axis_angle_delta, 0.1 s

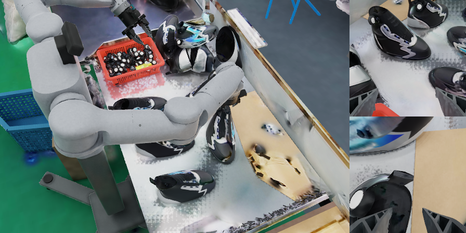R 591 -51 115, 25 16 -96, 96 -16 23, 29. L 364 337 243, 42 -61 -67, -83 -56 0, 57. Camera 67 -703 1146, 23 54 -81, 92 -38 0

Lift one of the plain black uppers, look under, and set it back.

right position: 0.2 0.2 -1.2; rotation: -0.99 -0.08 -0.06 0.3; gripper: 3.0
left position: 0.0 0.0 0.0; rotation: -0.03 -0.57 0.82 0.1; gripper: 5.8
